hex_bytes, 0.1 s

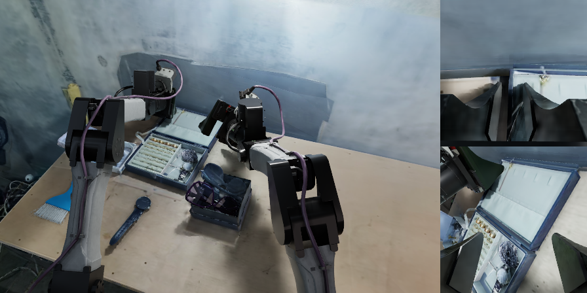R -16 624 667, -44 33 83, 77 61 17, 87. L -171 686 837, 32 50 81, 93 0 -37, 26. Camera 717, 0 72 69, 100 0 0

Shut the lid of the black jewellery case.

8008008008008008000008017F9803800800800C35
